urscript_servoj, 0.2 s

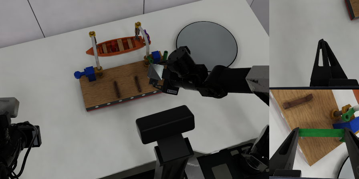R joints 40 98 -53 -1 -5 -34, 316 -100 95, 61 39 -69, 78 -42 46, 67. L joints -8 64 -57 39 -6 5, 223 297 184, 67 -18 -72, -25 -97 1, 0. Camera -105 101 902, 43 -13 -89, -28 -96 0
servoj([0.6913, 1.7058, -0.9205, -0.0246, -0.0904, -0.6015]) # right
rq_move(77) # right
servoj([-0.1316, 1.1116, -0.9951, 0.6766, -0.1027, 0.0958]) # left
rq_move(255) # left

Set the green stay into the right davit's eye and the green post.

servoj([0.6853, 1.7081, -0.8803, -0.1551, -0.1344, -0.4888]) # right
rq_move(186) # right
servoj([-0.1238, 1.1029, -0.9867, 0.6629, -0.0906, 0.0931]) # left
